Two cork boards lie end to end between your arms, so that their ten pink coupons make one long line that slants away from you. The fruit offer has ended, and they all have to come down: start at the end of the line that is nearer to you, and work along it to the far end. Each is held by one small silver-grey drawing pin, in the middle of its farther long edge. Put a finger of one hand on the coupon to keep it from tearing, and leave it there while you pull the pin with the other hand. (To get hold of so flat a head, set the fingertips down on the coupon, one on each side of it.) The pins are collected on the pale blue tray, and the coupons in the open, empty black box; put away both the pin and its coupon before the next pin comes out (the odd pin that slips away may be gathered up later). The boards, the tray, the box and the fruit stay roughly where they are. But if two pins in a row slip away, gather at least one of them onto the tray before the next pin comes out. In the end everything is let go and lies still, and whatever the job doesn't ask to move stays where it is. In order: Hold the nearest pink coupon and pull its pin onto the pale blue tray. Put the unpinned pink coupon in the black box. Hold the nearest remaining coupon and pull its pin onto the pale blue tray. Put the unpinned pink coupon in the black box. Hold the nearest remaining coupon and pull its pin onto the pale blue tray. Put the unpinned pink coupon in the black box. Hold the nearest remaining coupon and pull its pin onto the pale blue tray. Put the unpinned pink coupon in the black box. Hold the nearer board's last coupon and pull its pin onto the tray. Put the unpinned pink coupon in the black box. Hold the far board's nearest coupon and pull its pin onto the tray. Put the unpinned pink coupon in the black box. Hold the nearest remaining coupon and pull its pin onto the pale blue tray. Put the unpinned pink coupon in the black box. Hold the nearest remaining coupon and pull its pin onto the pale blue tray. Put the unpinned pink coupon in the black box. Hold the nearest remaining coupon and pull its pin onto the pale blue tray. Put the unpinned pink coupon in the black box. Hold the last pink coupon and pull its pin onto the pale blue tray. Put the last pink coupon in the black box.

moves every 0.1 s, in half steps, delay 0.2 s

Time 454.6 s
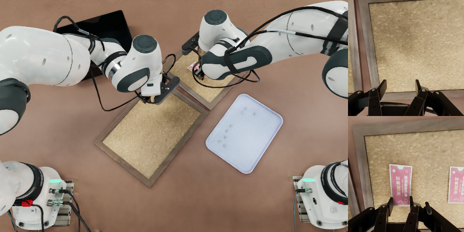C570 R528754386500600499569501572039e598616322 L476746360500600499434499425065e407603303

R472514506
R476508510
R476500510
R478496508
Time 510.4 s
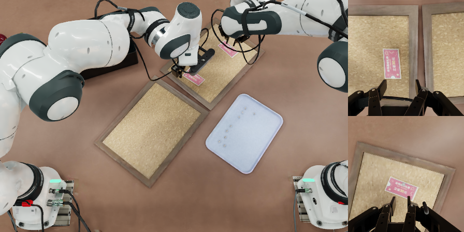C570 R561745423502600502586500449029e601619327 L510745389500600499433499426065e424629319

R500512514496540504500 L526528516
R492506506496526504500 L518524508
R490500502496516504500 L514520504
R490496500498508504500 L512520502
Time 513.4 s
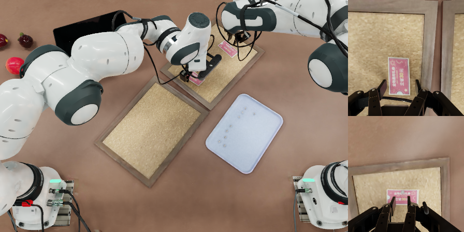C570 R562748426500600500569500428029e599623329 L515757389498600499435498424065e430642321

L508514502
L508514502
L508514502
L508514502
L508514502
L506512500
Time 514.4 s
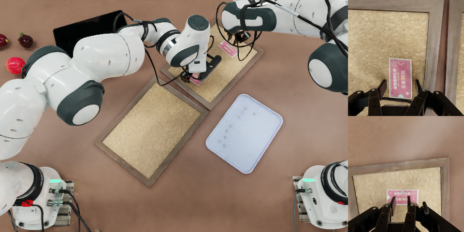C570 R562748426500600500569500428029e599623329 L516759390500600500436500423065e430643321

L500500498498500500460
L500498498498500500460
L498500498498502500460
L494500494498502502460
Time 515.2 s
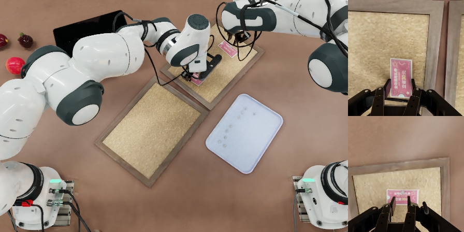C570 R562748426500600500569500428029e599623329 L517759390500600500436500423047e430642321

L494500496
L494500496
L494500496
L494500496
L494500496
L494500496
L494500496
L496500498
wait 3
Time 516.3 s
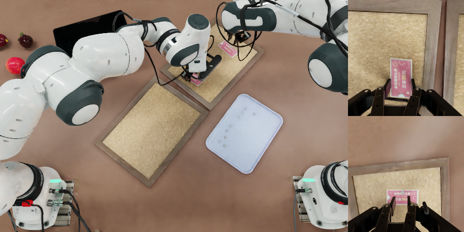C570 R562748426500600500569500428029e599623329 L516758389500600499435499424047e430642321

hold
L498490500
L498482498
L498470498
L500458500
L498438504
L494422508
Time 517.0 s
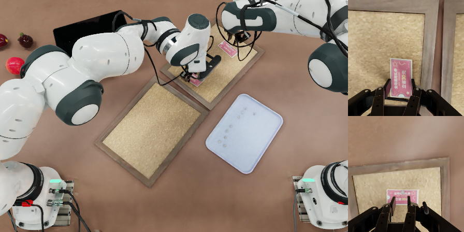C570 R562748426500600500569500428029e599623329 L515758389498600498435498424047e430641321

L456400518
L418384528
L376386538
L348392542
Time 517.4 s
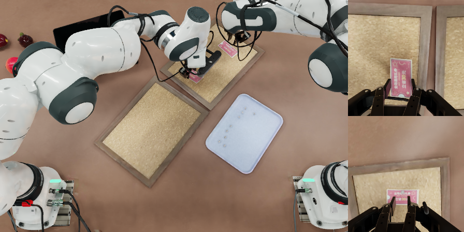C570 R562748426500600500569500428029e599623329 L513749390498600499435498424047e427635320

L334406540
L334418536502498494490
L338434536504498494490
L340446538506498494490
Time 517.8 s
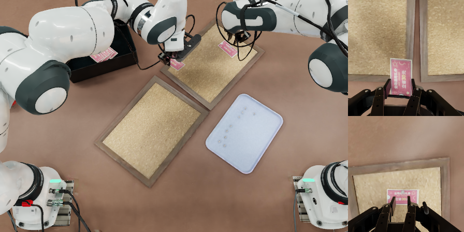C570 R562748426500600500569500428029e599623329 L487734398497600497435496424047e414619319

L342460540506500494490
L344470544506500492490
L344478546506500492490e420454488
L344482550506498494490
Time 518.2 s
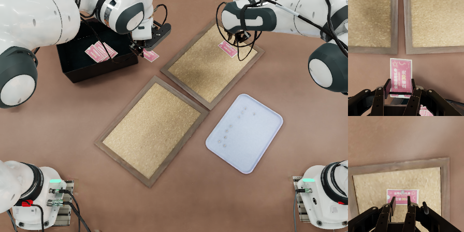C570 R562748426500600500570500428029e599623329 L461729404497600497435495424047e402609317

L346482552508498494490
L348482554508500494490
L350484556508500494490
L350490556508500496490
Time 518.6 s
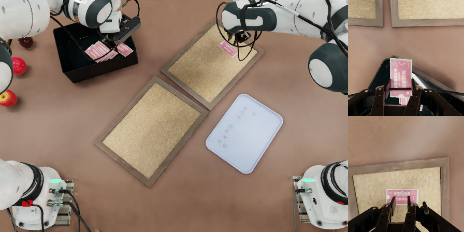C570 R562748426500600500570500428029e599622329 L437730409498600496436495423047e393605317

L366524556510500496490
L382558552510500496490
L422588542510500496490
L456608538508500496490
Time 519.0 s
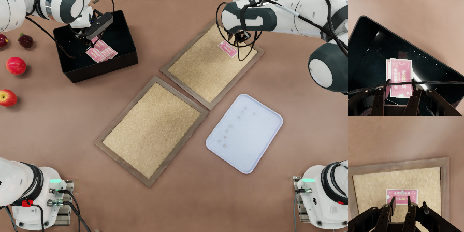C570 R562748426500600500570500428029e599622329 L412732415498600496436496424047e386604319

L486592536508500496490
L504570536508500498490
L510536536508500498490
L512510538508500496490
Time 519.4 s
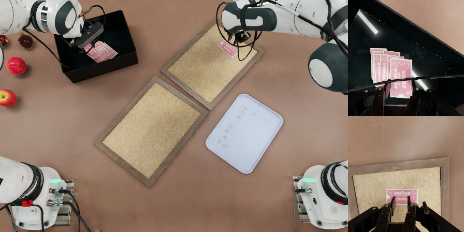C570 R562748426500600500570500428029e599622329 L402747416499600496436496424047e384608325

L514494540508500496490
L514490542510500496490
L514492542510500496514
L514494540510500496512
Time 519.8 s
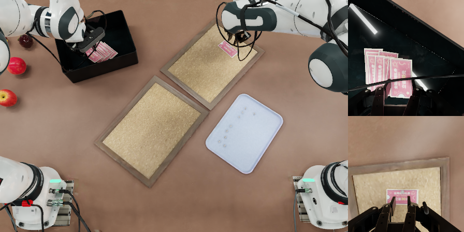C570 R562748426500600500570500428029e599622329 L402751415499600495436496424047e385610327

L512494540508500498512
L512494538508500498505
L512494538508500498500
L512494538508500498500
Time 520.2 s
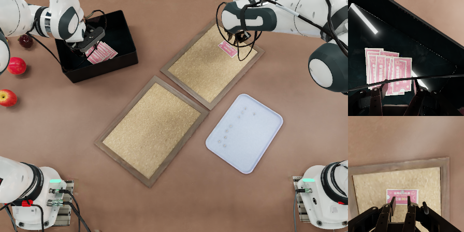C570 R562748426500600500570500428029e599622329 L402751416499600496436496424059e385610327

L512494538508500498500
L512496534506500498500
L510500526
L506502516
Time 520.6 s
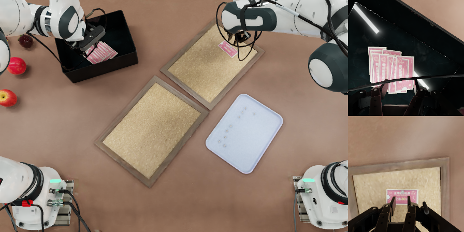C570 R562748426500600500570500428029e599622329 L403751418499600498435498424059e385610327

L502502506
hold
hold
L498496498
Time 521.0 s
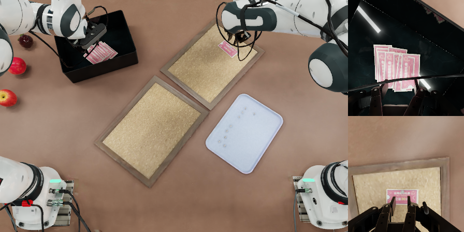C570 R562748426500600500570500428029e599622329 L404751421500600499435499424059e385611329

L498496498
L500496496
L500496496
L500496496
L500496496
L500496496
L500496496
L502476496
L506456496
L526412496
L546374492
L590372490498498500460
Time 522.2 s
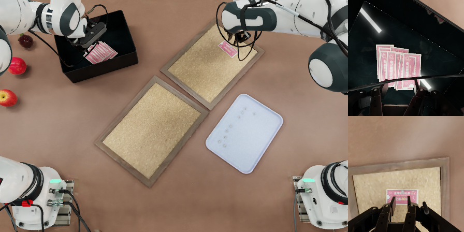C570 R562748426500600500570500428029e599622329 L405748422500600500435500424059e385610327

L628386490498498502460
L658432490498492500460
L674474492498488496460
L678504498498478488477
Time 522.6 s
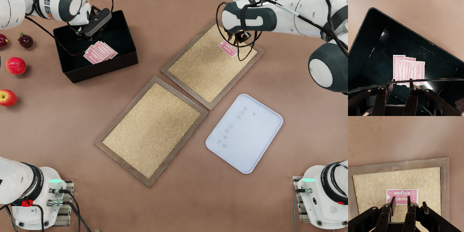C570 R562748426500600500570500428029e599622329 L421728421503600500436502424023e387605321

L678518504496468480485
L676524512496458472500
L678522518496452466500
L680524520496444460500
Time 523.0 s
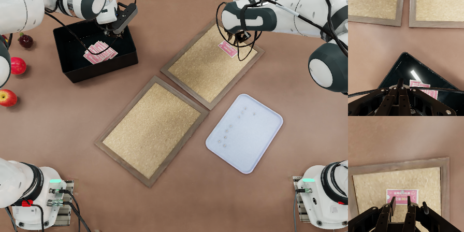C570 R562748426500600500570500428029e599622329 L446726418512599500444507417000e392606320

L684526518496440456500
L686532516496434452500e538554538
L686538512496432450500e542560540
L686542512496432448500
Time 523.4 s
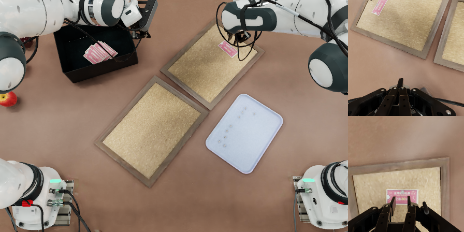C570 R562748426500600500570500428029e599622329 L477727419537593506476516404000e398612324

L682546512494432448500
L680548516494434448500
L684548516494436448500
L688552520494440452500
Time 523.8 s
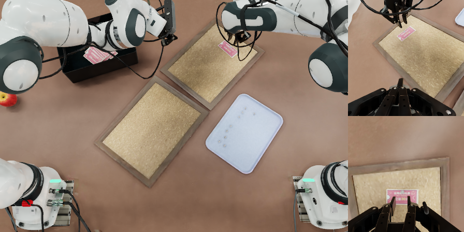C570 R562748426500600500570500428029e599622329 L501730419554582520510517402000e404620328

L690558524494444454500
L674568536496450460500
L658574546498456464500
L626574554500466474500
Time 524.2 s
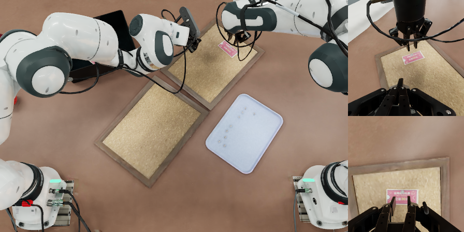C570 R562748426500600500570500428029e599622329 L530736419565567537544506410000e417639331

L600570556504476480500
L576550546506486488500
L562534532506496492500
L544518518504500494500
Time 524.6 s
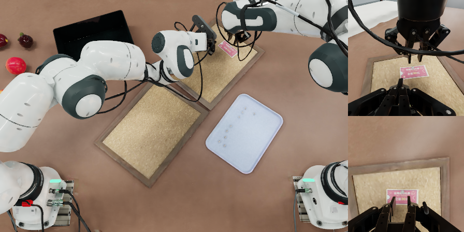C570 R562748426500600500570500428029e599622329 L543745425565562545557500418000e429659328

L532506506
L524502498
L522504492
L520508490
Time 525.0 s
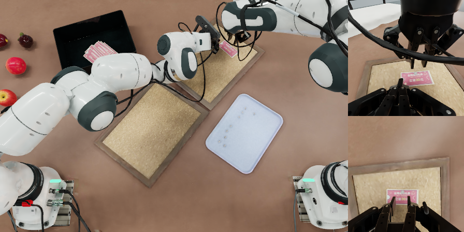C570 R562748426500600500570500428029e599622329 L547748429566559547559499419000e433670325

L518510488
L514512490
L510510492
L506506496
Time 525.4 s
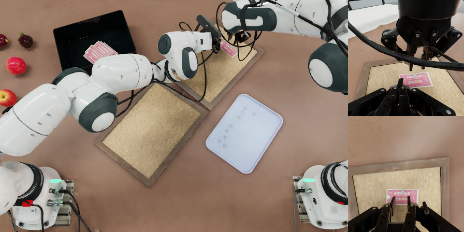C570 R562748426500600500570500428029e599622329 L548748428566559547558499419000e433672324

hold
L498496504
L496496504
L496498502
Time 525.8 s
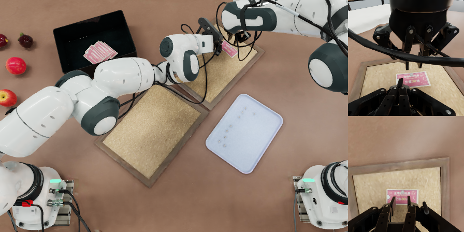C570 R562748426500600500570500428029e599622329 L550749427566558547558500418000e434674323

hold
hold
R500518500 L502512502
R502534498500502500500 L506526506
R502548496 L510534510
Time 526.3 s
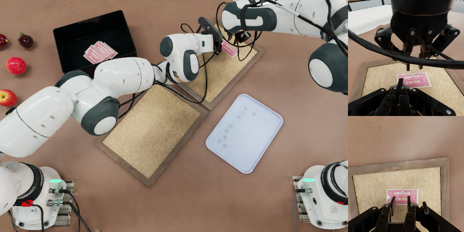C570 R562748426500600500570500428029e599623329 L550749428566558547558500418000e434675323

R502558498500504500500 L516538512
R498556502 L516534506
R496550506 L516528500508502500500
R494538508 L512518498508502498500
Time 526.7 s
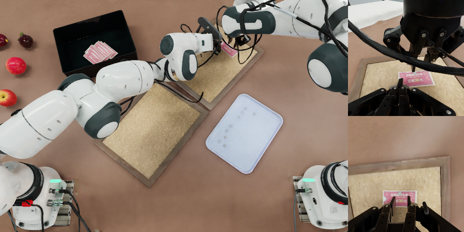C570 R563752425501600500570500428029e599623329 L550753429565560545559498419000e433681322

R494528510 L510510498506502498500
R494520510 L506506498
R492518512 L504506498e492524498
R492516512 L502508498
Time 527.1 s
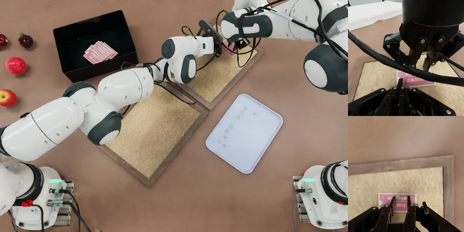C570 R563757424501600500570499428029e598625330 L551756429566559547558498419000e432691321

R492518510 L498508500
R492518510 L494510504
R492518510 L494510504
R492516512 L494508504
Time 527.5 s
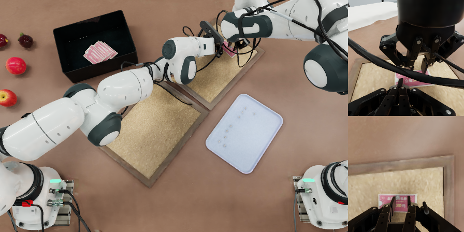C570 R563757424501600500570499428029e598625330 L552756429566559546558499419000e432692321

R492516512 L494508504
R492514512 L494508504
R492510510 L494508504
R492506508 L494508504
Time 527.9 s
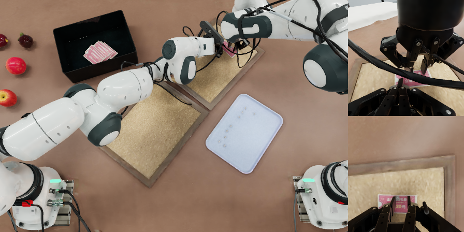C570 R563758425501600500569499428029e598626331 L552756429567559546558499418000e431693321

R494506502 L494508504
R496504500498502502471 L494508502
R498502496498502500471 L496508502
R498502496498500500472 L496508500
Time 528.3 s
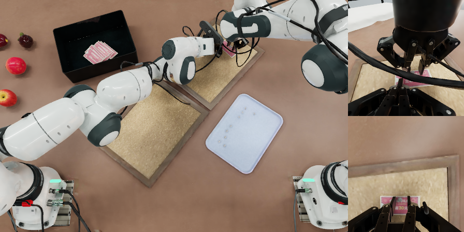C570 R562758426500600501568500427028e598627332 L552756429567558547558499418000e431694321

R500504492498500500488 L496508500e500492504
R502504490498500500491 L496508498e502488504
R502504490498500500491 L496508498
R502504490498500500491 L498508498
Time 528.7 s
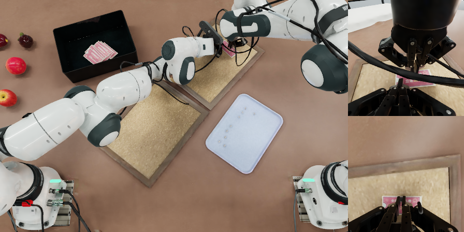C570 R562758427500600501568501427009e598628332 L552756429567558547558499418000e431695321

R502504490 L498508498
R502504490 L498508498e502488504
R502504490 L500508496e504486502
R502504490 L500508496
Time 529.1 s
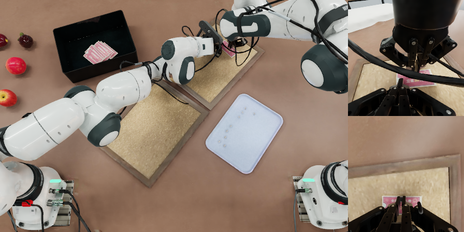C570 R562758427500600501568501426009e598628332 L551756430567558547558500418000e430695321

R502504490 L500506496
R502504490 L500506494
R502504490 L500506494
R502504490 L500506494e506486500
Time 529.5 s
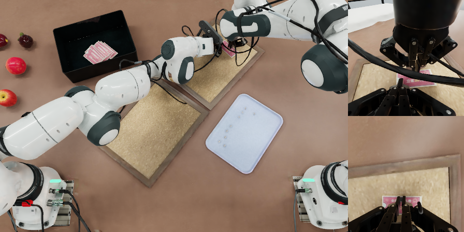C570 R562758427499600501568501426009e598628332 L551756430567558547558500418000e430695321

R502504490 L500508494e504486500
R502504490 L500508494
R502504490 L500508494
R502504490 L500506494
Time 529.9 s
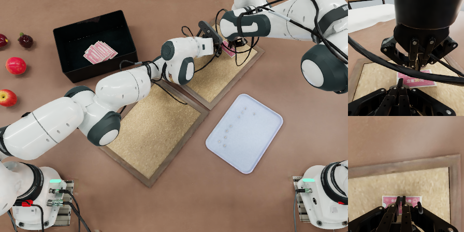C570 R562758427499600501568501426009e598627332 L551756430567557548558499419000e430695321

R502494492 L500508494
R502486494 L500508494
R502474494 L500508494
R502462494 L500508494
R502442488 L500506494
R504422480 L500506494
R510412432 L500506494
R518406386 L500506494
R526418336498492498491 L500506494
R532432312502486498491 L500506494
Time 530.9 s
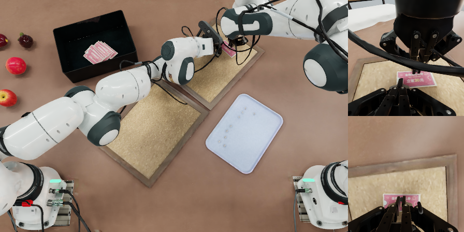C570 R562755425499600500568501426009e599624330 L551756430567557548558499419000e430695321

R540444306504472498491 L498500496
R548454306506462498491 L498492498
R550458312506450498491 L498480498
R548458316508442500491 L498468498e510404524
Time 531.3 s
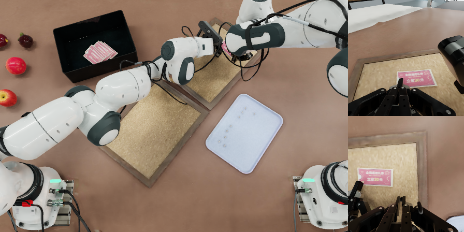C570 R564750396500600497574498432009e603609316 L551756430567557548558500419000e431693321

R544458320508436502491 L486460482498500502540e504358536
R540456320508434504491 L474454468498502502540
R538460322508434504491 L448446432500508508540
R536464326508434504491 L428440398500516512540
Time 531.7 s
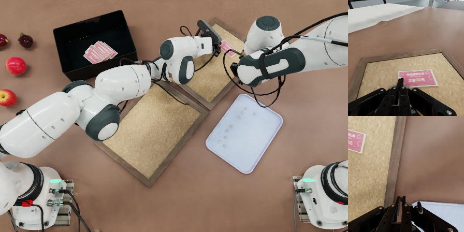C570 R568750373501600496587497451009e609600306 L549756430566557549560499420009e431686324

R532486352508440504491 L408438374500530522536e406264570
R526506380508444504491 L390440360502542530522e390266558
R518514424508456504491 L370444356502554542509
R510516460508464504491 L354452360500560550500
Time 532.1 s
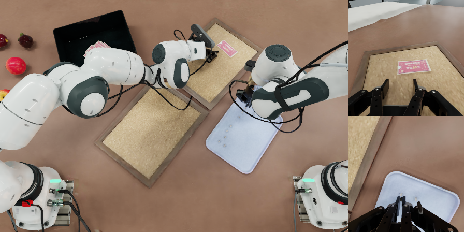C570 R573751348502600496598498478009e615593295 L541754421566560545555502417060e425665332

R502508488506476504491 L354456360500566556500
R496504502506484504491 L360454360502574560500
R494502508506488504491 L368450362504578562500e448326426
R492502508506490502491 L372450368506580562500e466344410
